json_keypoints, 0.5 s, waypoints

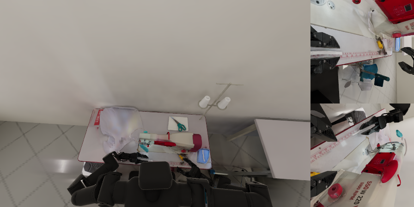R 185 -224 141, 50 68 -54, 81 -59 0, 75. L 202 64 44, -2 -84 -54, -100 3 0, 23. Camera 79 4 1325, 48 1 -88, 5 -100 2
{"right": {"points": [124.8, -306.0, 205.8, 146.4, -196.4, 141.3, 222.7, -252.4, 141.1]}, "left": {"points": [205.0, 165.3, 108.4, 180.6, 64.8, 43.7, 224.0, 63.6, 43.7]}}

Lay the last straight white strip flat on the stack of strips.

{"right": {"points": [124.8, -306.0, 205.8, 145.8, -195.9, 141.3, 223.2, -252.7, 141.1]}, "left": {"points": [206.7, 223.8, 166.4, 173.9, 123.7, 101.6, 233.9, 122.1, 101.5]}}
